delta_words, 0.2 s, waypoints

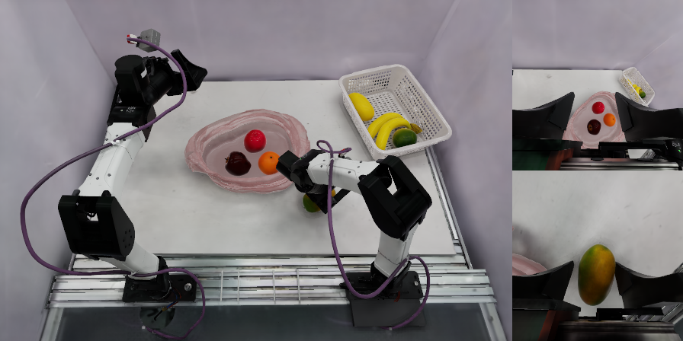R 174 923 454, 50 79 34, 56 0 -83, 84. L -195 612 663, 42 15 90, 84 -43 -32, 84. Camera 958, -3 86 51, 100 3 0

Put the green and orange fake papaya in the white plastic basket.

R right 2 down 4 tipright 1 close 39 L tipaway 0
